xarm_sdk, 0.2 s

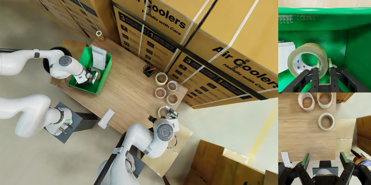R 378 -331 247, 10 0 -99, 0 -100 0, 85. L 368 286 75, 3 -9 -100, -97 -26 -1, 21. Camera 329 -215 1201, 15 10 -98, 57 -82 0
right.set_servo_cartesian([378.5, -330.9, 246.9, -179.9, -5.8, -0.1])
right.set_gripper_position(846)
left.set_servo_cartesian([367.6, 286.4, 74.7, -179.7, -5.6, -74.9])
left.set_gripper_position(210)

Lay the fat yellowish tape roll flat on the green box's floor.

right.set_servo_cartesian([378.2, -330.9, 246.9, -179.9, -5.8, -0.1])
right.set_gripper_position(849)
left.set_servo_cartesian([364.4, 284.0, 66.0, -179.9, -5.9, -75.0])
left.set_gripper_position(4)
